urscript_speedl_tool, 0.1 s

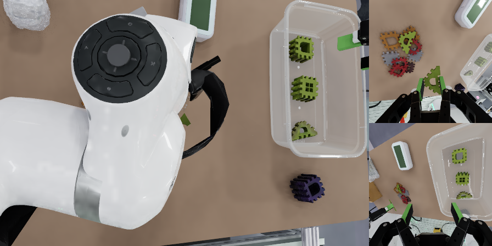R 508 489 180, -36 93 -3, 91 34 -21, 88. L 194 573 76, 42 91 1, 78 -36 52, 40. Camera 721, 36 93 9, 93 -36 0

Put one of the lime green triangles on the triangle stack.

speedl(in_tool([-0.133, -0.062, 0.024, 0.57, -0.24, 0.31]), a=5) # right
rq_move(0) # right
speedl(in_tool([-0.062, 0.113, 0.000, -0.43, -0.16, 0.51]), a=5) # left
rq_move(254) # left
